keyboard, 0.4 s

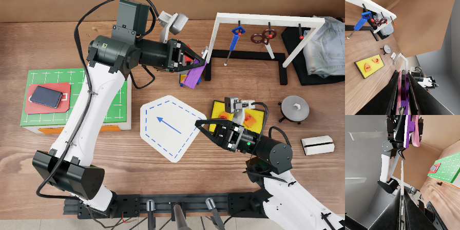R 65 577 170, -92 -31 24, -18 88 43, 4. L 62 524 310, 95 31 -1, 28 -86 -42, 15. Camera 903, 0 95 32, 100 0 0

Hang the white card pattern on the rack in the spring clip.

R> x4 L> a2 r3 s11 e1 l1 x15
